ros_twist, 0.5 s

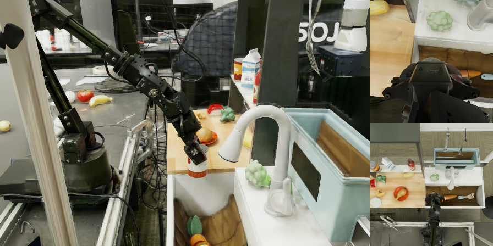R 237 -6 222, 46 6 -89, 11 -99 -1, 41. Camera 196 -604 549, 3 92 -40, 100 -4 -2

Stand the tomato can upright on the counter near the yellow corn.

twist: {linear: {x: 0.096, y: 0.145, z: -0.039}, angular: {x: -0.02, y: 0.01, z: 0.19}}
gripper: {position: 0.034}
